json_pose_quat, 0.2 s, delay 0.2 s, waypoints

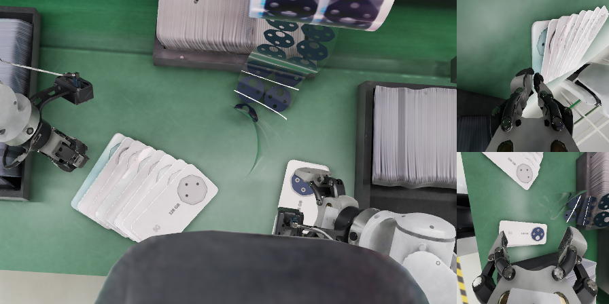R 258 -106 115, 31 60 -74, 94 -8 32, 108. L 315 280 39, -22 -42 -88, -40 -78 47, 0. Camera 185 3 1058, 16 1 -99, 6 -100 0
{"right": {"position": [0.258, -0.106, 0.115], "rotation": [0.106, -0.649, -0.670, -0.345], "gripper": 0.108}, "left": {"position": [0.315, 0.280, 0.039], "rotation": [0.235, 0.943, -0.229, -0.059], "gripper": 0.000}}

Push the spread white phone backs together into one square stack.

{"right": {"position": [0.248, -0.087, 0.104], "rotation": [0.114, -0.607, -0.725, -0.305], "gripper": 0.107}, "left": {"position": [0.316, 0.281, 0.039], "rotation": [0.238, 0.942, -0.228, -0.059]}}
